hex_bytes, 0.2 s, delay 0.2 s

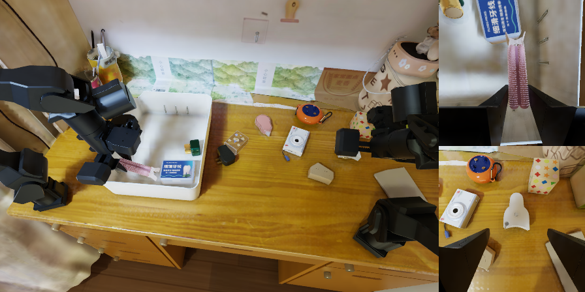R 366 471 340, 8 84 54, 99 0 -14, 82. L -239 494 307, 20 98 -3, -18 0 -98, 22. Camera 566, 0 81 59, 100 0 0

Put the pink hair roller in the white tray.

8008008008008008000CD7FF7FD7FD8078048008DF
